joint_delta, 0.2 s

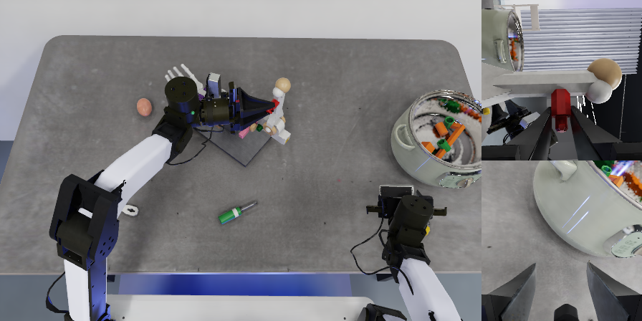R joints -13 65 19 16 14 -22, 309 -419 96, 74 -43 -52, -19 -87 45, 42. L joints -26 117 87 33 59 -89, 431 -67 280, 9 -100 1, -2 1 100, 16. Camera -1 4 928, 43 -2 -90, 0 -100 2

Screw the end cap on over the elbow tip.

R401425480369460651501 L500500500500500500484
